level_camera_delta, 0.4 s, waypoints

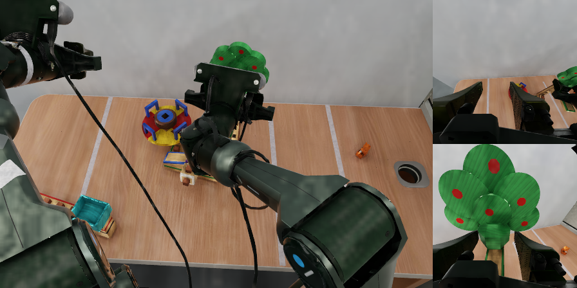R 42 499 493, 26 35 90, 96 -1 -28, 67. L -248 393 467, 15 58 80, 99 -6 -15, 53. Camera 712, 0 81 58, 100 0 0

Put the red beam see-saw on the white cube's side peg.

R489483464501499500501 L445587477461459475501
